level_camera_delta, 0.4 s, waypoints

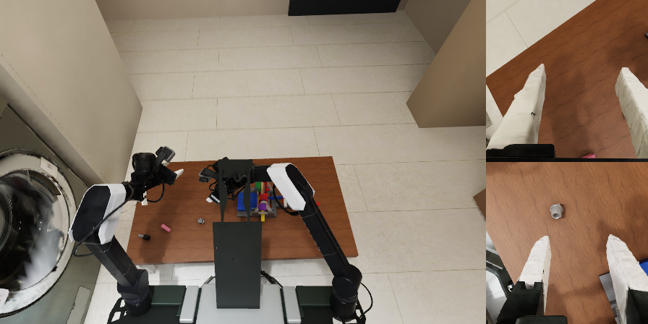R -143 966 510, -57 81 15, 41 12 90, 45. L -279 856 570, 35 58 73, 84 14 -52, 60. Camera 1455, -2 82 57, 100 2 0

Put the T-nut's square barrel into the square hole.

R459623462513484496500 L433488435487446489501
